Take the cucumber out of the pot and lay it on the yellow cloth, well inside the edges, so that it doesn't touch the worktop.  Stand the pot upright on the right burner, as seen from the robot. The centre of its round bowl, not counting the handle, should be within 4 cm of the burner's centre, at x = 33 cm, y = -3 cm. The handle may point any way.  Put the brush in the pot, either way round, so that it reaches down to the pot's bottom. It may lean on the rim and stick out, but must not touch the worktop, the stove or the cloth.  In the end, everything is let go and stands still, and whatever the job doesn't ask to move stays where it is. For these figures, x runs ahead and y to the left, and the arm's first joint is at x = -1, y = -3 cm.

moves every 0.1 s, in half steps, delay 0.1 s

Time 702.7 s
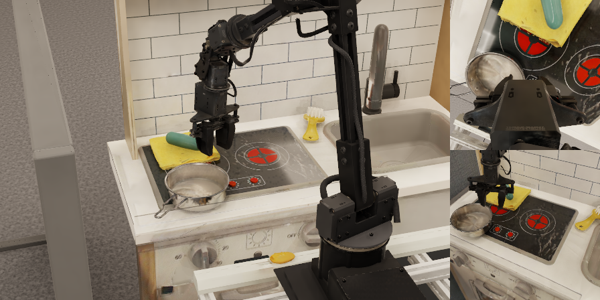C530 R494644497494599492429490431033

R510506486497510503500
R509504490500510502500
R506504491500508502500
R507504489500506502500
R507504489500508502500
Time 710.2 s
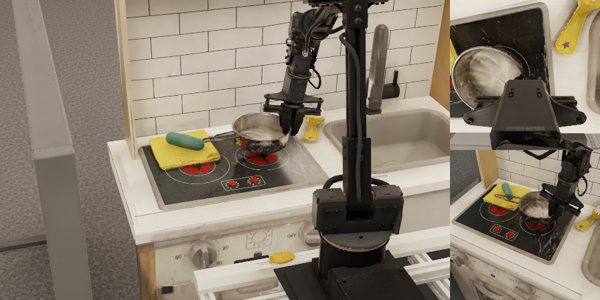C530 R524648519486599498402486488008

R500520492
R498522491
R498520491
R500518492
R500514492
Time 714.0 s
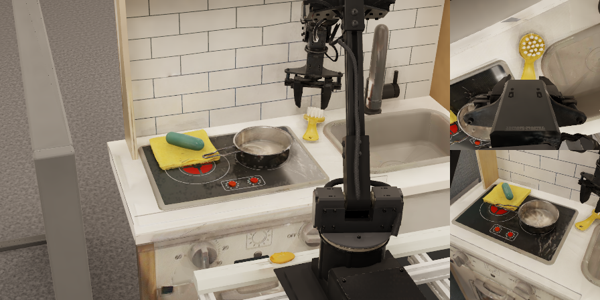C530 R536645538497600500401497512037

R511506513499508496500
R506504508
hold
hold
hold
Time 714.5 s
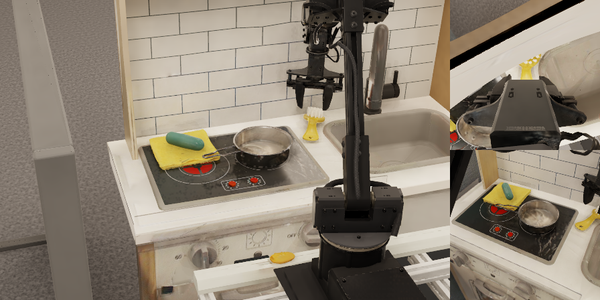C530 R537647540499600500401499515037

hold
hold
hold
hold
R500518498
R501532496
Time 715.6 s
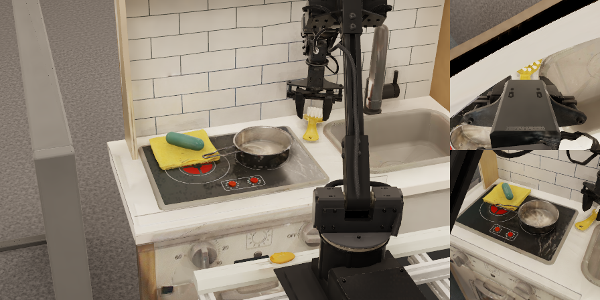C530 R537653541499600500401499516037

R499520496
R499520496
R499520498
R499514498
R500506498
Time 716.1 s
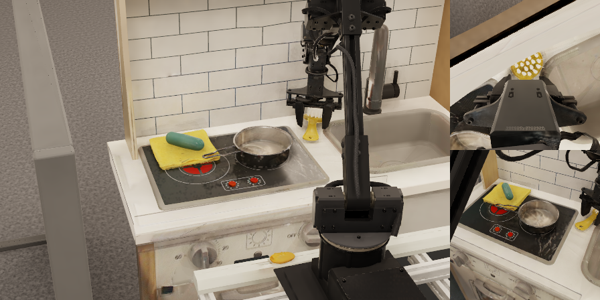C530 R537656540499600500401499516037

R499504498
R499504498
R499504498
hold
hold
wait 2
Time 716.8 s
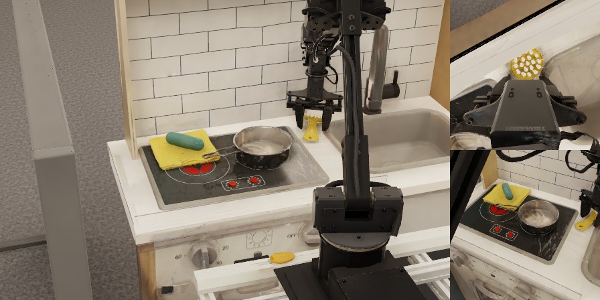C530 R537657540499600500401499516037

hold
R500500498500500500462
R498500500500500500462
R500500500500500500477
R500498500500500500480
R500498502500500500480
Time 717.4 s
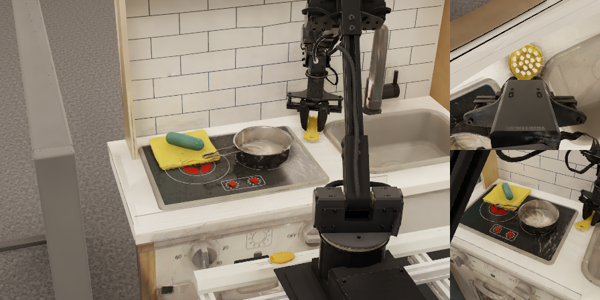C530 R537657540499600499401499516021

R500500500500500500480
R499452504
R500404508
R482416488491500502490
R466436471487500503490
R466468469487498503490
R461482466487498503490
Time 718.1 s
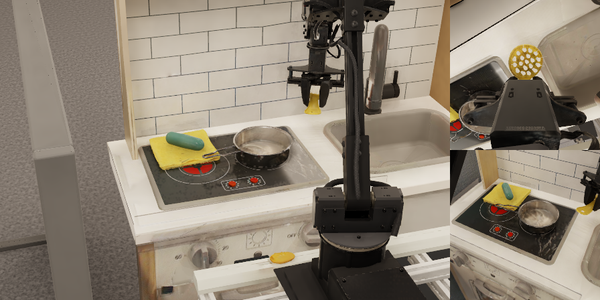C530 R536644536499600491402501518021

R448486451483498504490
R442484443483498504490
R459488466491498504490
R459492464489496504490
R456496452485498505490
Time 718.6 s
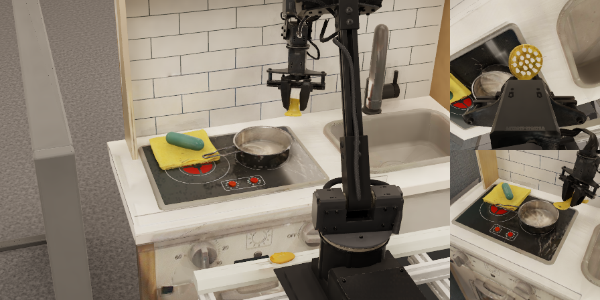C530 R527641526498598480402502518021

R454496452485498505490
R456496461489498504490
R465498467489498504490
R472502473489498504490
R476502478489500504490
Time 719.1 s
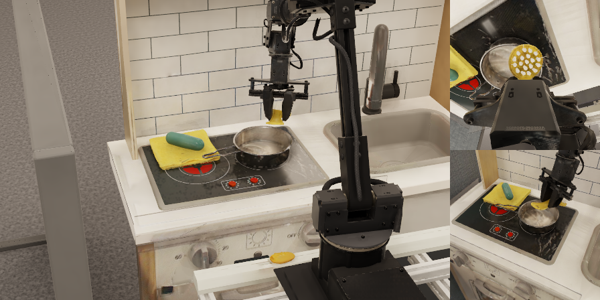C530 R519641517496595470402501518021

R480502481491500502490
R483502484493498502490
R481502483493498502490
R483500486493498502490
R483500484493498502490
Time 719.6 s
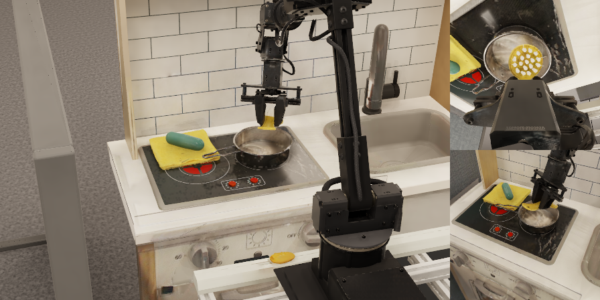C530 R516642514495593465402501518021

R485502486493500502490
R488500489
R493500494
R495500495
R495498495
R493498494
R493498494
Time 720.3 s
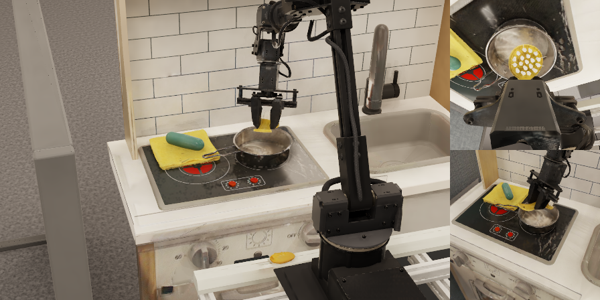C530 R514642512494592462402501518021

R497498497
hold
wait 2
R500516500
R500528500
R500530502
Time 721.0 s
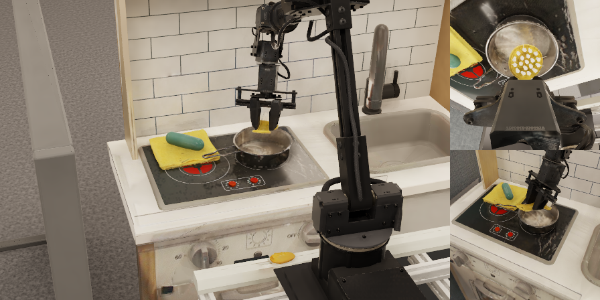C530 R514643511494592461402501518021

R500528502
R498524501
R500520502
R500518502
R500520502
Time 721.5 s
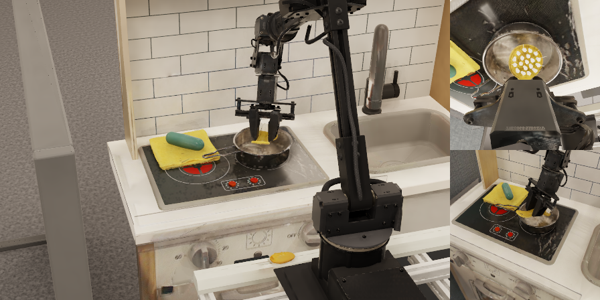C530 R513648511494592461402501518021

R500520502
R500514502
R500508500
R500506502
R500506502
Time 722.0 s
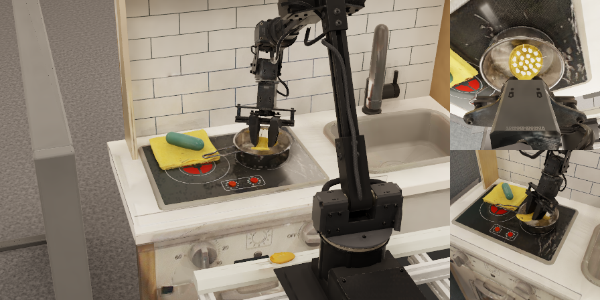C530 R513650511494592461402501519021

R500504502
R500504502
hold
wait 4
R500500500500500500516
R500500500500500500516
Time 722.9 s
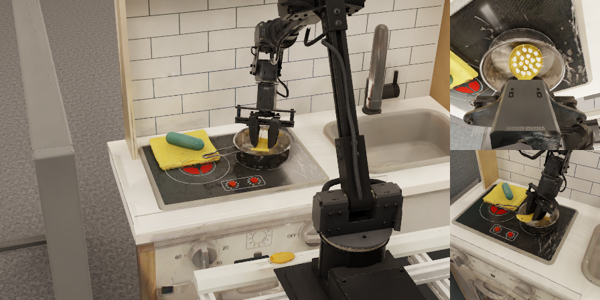C530 R513651512494592461402501519022

R500500500500500500512
hold
hold
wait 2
R500460510
R500420518
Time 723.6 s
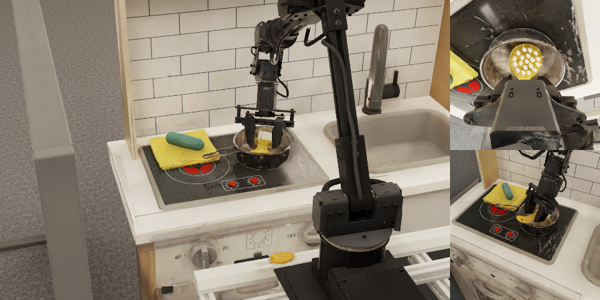C530 R513651511494592460402502519035

R510422492517500496500
R516430467538500495500
R511456470526500496500
R505480489509498498500
R504496501
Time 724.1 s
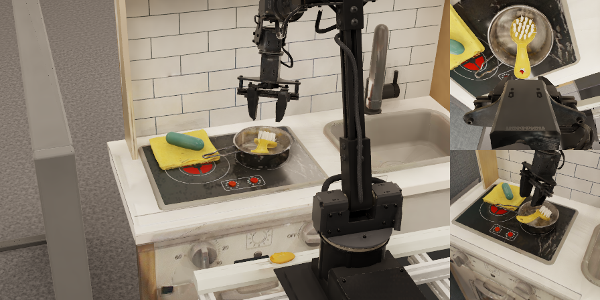C530 R514636508494596474402498518035

R506500499
R504500501
R504498501
hold
hold
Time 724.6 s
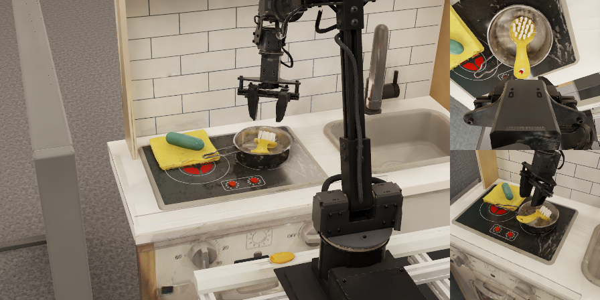C530 R514636508494596474402499517035

hold
hold
hold
hold
hold
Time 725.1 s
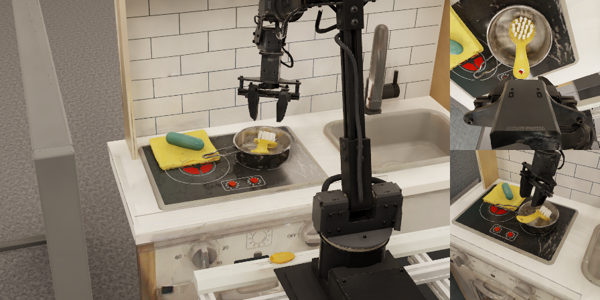C530 R514636508495596474401499517035

hold
hold
hold
hold
hold
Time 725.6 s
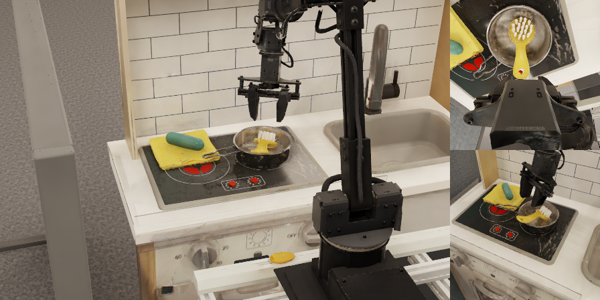C530 R514636508495597474401499517035

hold
hold
hold
hold
hold
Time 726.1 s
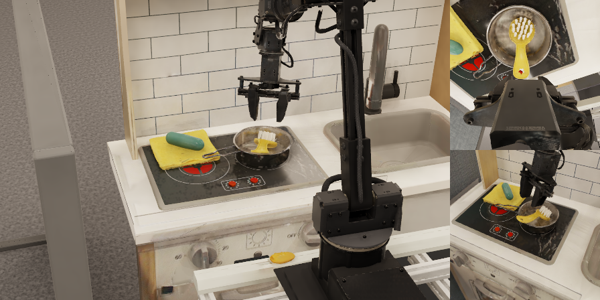C530 R514636508495597474401499517035

done
